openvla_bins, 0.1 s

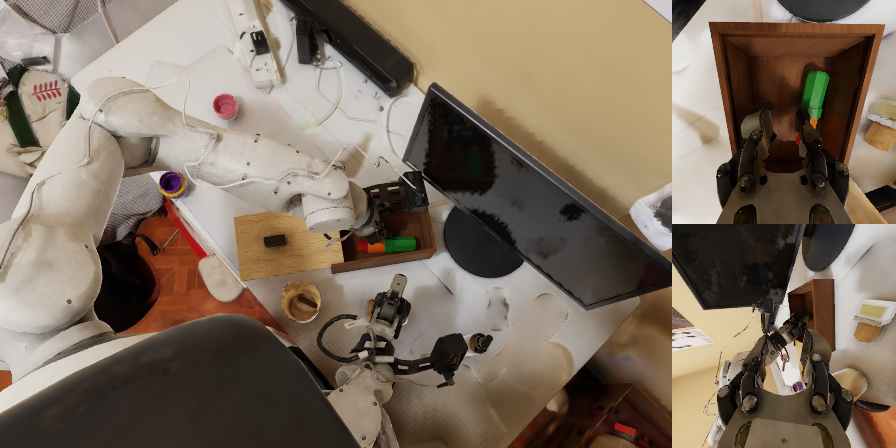R 100 104 848, 36 -66 66, -7 68 73, 47. L 92 0 1037, 45 17 88, 19 94 -28, 28. Camera 1041, 0 -27 -96

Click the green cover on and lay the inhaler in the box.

128 128 128 128 128 128 102 128 129 130 128 128 128 58
